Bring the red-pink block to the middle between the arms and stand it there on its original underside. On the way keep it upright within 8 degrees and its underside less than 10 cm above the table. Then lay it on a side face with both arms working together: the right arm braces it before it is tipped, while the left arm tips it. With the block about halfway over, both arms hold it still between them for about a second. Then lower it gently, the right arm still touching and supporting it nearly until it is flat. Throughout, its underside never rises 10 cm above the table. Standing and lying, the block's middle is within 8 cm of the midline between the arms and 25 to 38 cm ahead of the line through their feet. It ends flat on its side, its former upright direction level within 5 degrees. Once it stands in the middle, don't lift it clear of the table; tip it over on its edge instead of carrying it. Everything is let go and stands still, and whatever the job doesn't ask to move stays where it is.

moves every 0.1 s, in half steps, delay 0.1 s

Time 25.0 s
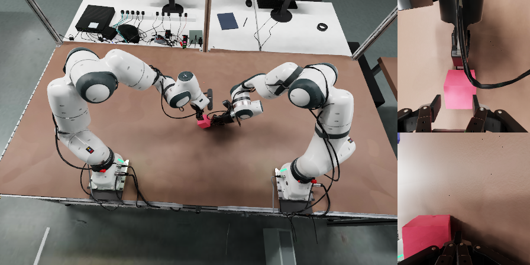C564 R523787406423563504563577497000e608642369 L511763408525597498497499400057e412629366

R545504488 L417438482502502500526
R547506488 L425448480502502500517
R549508486 L439460481500502500513
R549508487 L449468483
R549506487 L459478484
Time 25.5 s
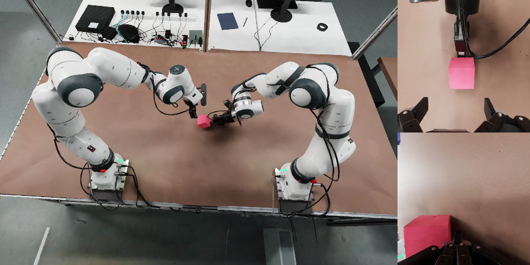C564 R524786406423563504563577497000e609641369 L503754408525597498497499400088e404623358

R549506487 L465484486
R547506486 L471488485
R547506486 L471488485
R547506486 L473488485
R549506486 L473488485
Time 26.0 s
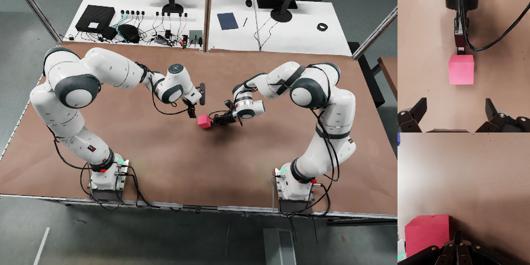C564 R526786406423563504563578497000e610641369 L501753408525597498496499400090e403622357

R553504485 L473488487
R557504485 L480488493
R569500484 L488490497
R577496484 L498494498
R587482482 L504500500
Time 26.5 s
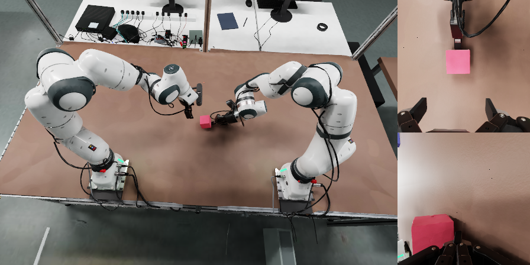C564 R529786407423563505563578496000e611639368 L497751406525597498496499400090e400621353

R591470479498496496500 L508504502
R593446477498496496500 L508504504
R591428475498496496500 L508504504
R577438474496496496500 L508504504
R573436472494496496500 L508504504
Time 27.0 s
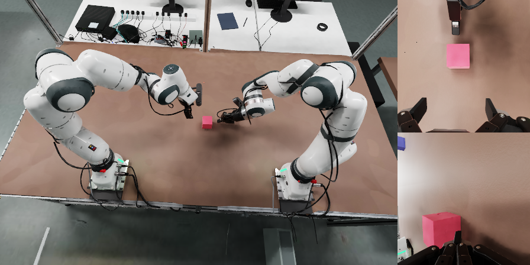C564 R538779407423563506563578499000e617633363 L497751406525597499496500400090e400620353

R571442470492496496500 L508504504
R569448471492498496500 L508504504
R565460473492498496500 L508504504
R561466473492498496500 L508504504
R557474475492498494500 L508502504
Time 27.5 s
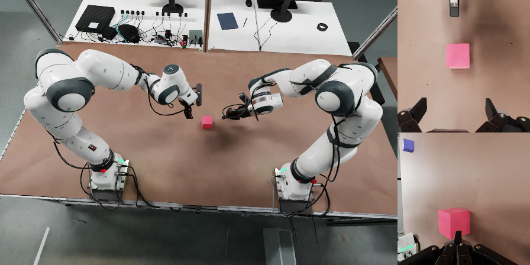C564 R544768407422563506563578500000e623626353 L497751405525597498496500400090e400620353

R553478477492498494500 L506502504
R549482478492498494500 L504500502
R547484478492500496500
R545490478492500496500
R545492478492500496540
